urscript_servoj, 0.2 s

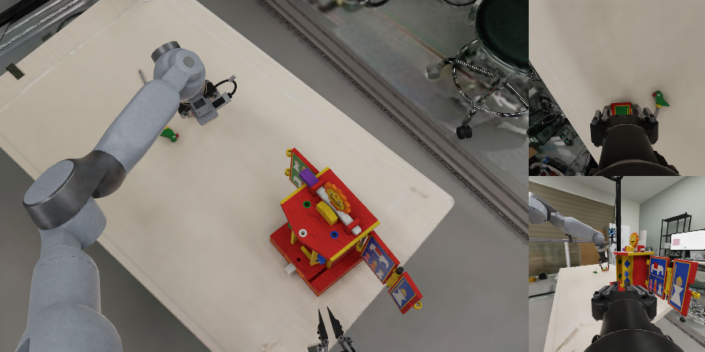R joints -60 63 -18 92 18 12 -20, 377 127 123, 47 88 -9, 88 -47 0, 16. L joints 27 -40 -6 -41 59 -27 52, 524 669 20, 24 20 -95, -96 22 -20, 53. Camera 106 -6 1335, 28 31 -91, 74 -67 0
servoj([-1.0431, 1.0941, -0.3192, 1.6050, 0.3103, 0.2168, -0.3543]) # right
rq_move(209) # right
servoj([0.4629, -0.7021, -0.1011, -0.7134, 1.0313, -0.4771, 0.9008]) # left
rq_move(104) # left

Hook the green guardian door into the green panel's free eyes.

rq_move(211) # right
servoj([0.4735, -0.6821, -0.1163, -0.7587, 1.0069, -0.4740, 0.9402]) # left
rq_move(148) # left
